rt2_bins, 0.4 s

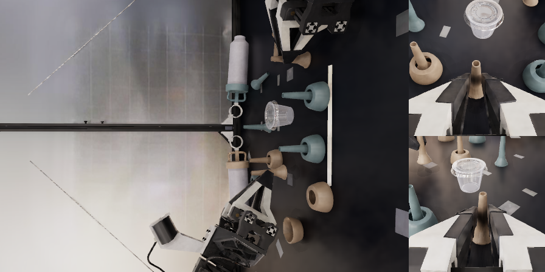R 54 -101 35, 70 71 -10, 71 -70 0, 8. L 96 78 49, 24 -83 -51, -96 -28 1, 9. Camera -311 7 198, 99 2 -14, -14 0 -99

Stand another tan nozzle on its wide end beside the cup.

0 128 129 128 128 128 128 255 128 128 123 128 128 128 255
